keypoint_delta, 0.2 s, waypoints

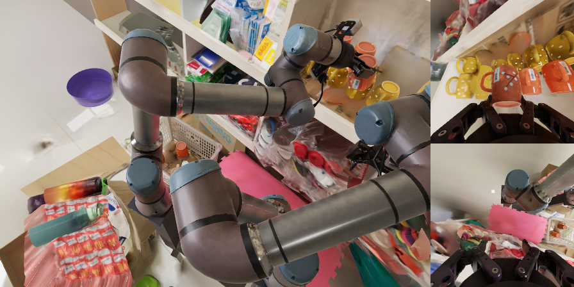R 420 646 339, -1 100 0, -88 0 48, 88. L 475 542 674, 87 44 23, -24 -2 97, 66. Camera 1723, 0 82 57, 100 0 0

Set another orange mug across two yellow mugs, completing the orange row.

R500500500 L504500504526480443497483521
